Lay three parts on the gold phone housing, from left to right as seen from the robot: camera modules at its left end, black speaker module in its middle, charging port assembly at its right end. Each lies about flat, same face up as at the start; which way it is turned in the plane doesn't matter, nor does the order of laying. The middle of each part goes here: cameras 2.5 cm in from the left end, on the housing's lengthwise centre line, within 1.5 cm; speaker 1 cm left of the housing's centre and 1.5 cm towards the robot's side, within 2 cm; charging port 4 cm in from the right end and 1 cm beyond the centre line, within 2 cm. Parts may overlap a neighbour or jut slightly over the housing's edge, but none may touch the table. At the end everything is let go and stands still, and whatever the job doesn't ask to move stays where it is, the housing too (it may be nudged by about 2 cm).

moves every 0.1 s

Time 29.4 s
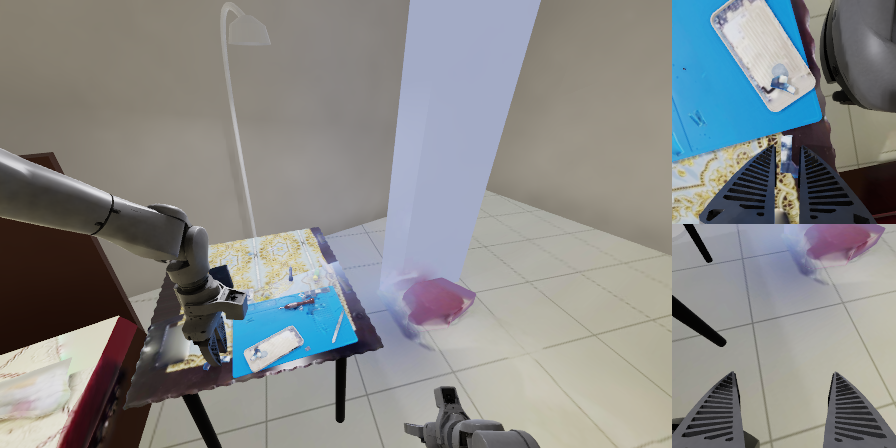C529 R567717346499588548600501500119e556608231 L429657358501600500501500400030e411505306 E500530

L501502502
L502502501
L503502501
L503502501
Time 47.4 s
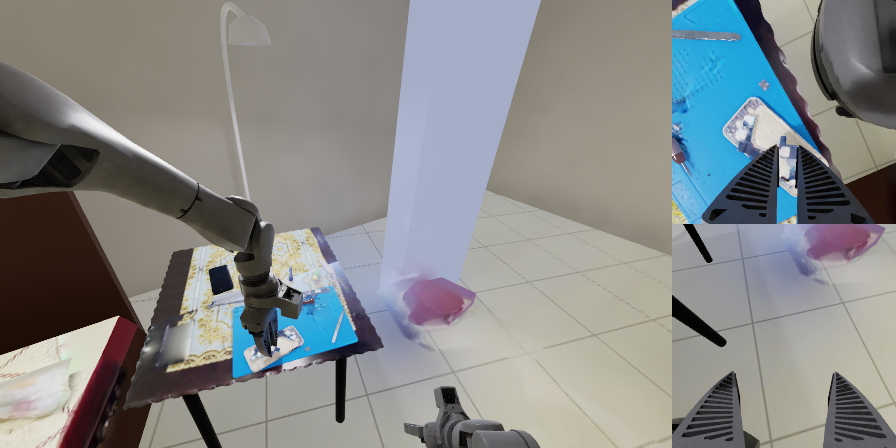C529 R567717346499588548600501500119e556608231 L459656363500600500478500403022e433503316 E500530

L501502500
hold
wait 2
L501501500499500499514
L501500500499500499512
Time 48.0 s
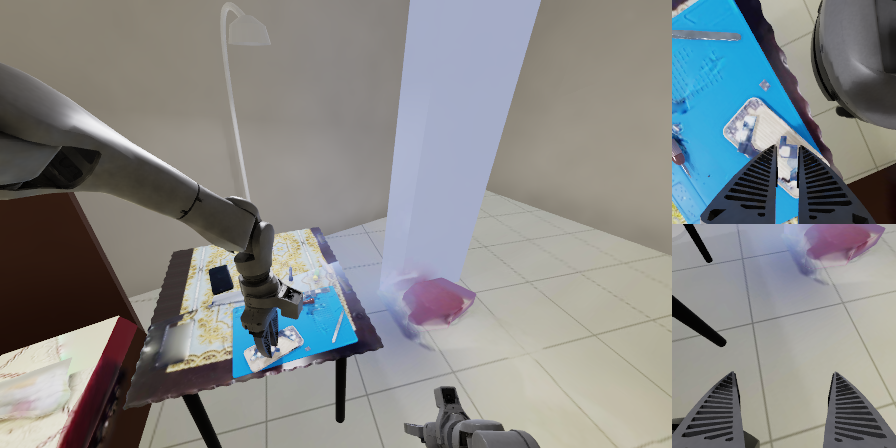C529 R567717346499588548600501500119e556608231 L460656363500600500478500403030e433503316 E500530

L500494500500500500507
L500489500
L499475500500499500511
L499463500499499500511
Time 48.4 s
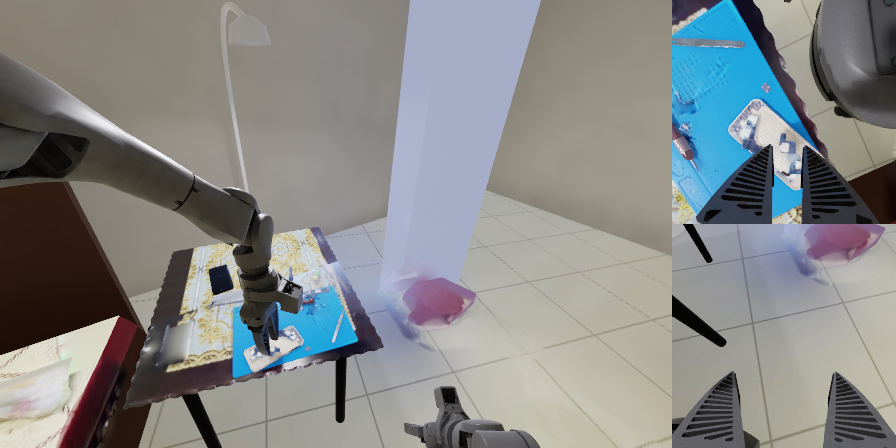C529 R567717346499588548600501500119e556608231 L460649363500600500477500403039e432499314 E500530

L499457502500499500533
L499456502500499500529
L499473501500500500515
L499490502
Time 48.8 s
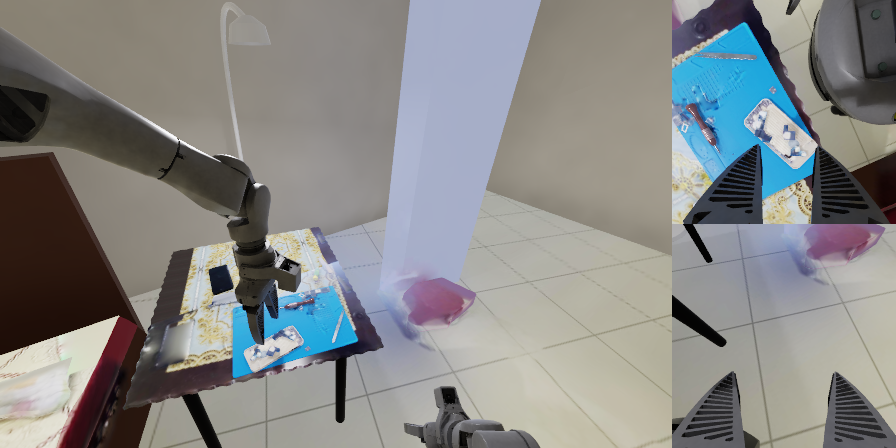C529 R567717346499588548600501500119e556608231 L460636363500600500478500403068e430491310 E500530

hold
hold
hold
hold
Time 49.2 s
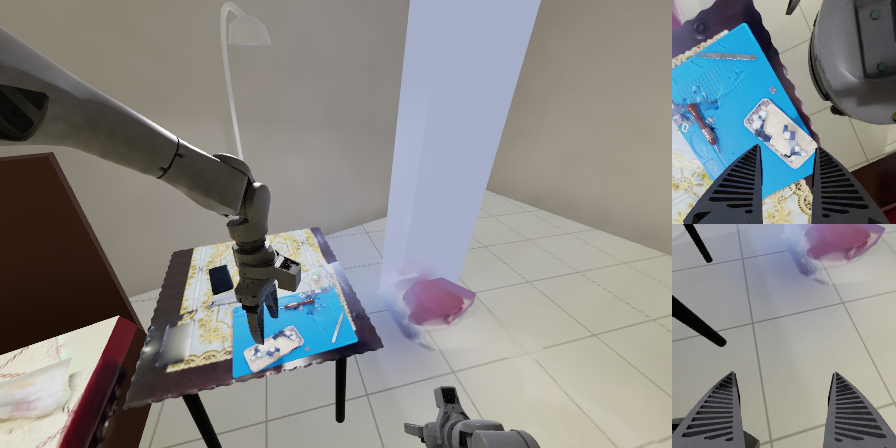C529 R567717346499588548600501500119e556608231 L460636363500600500478500403069e430490310 E500530

hold
hold
hold
hold
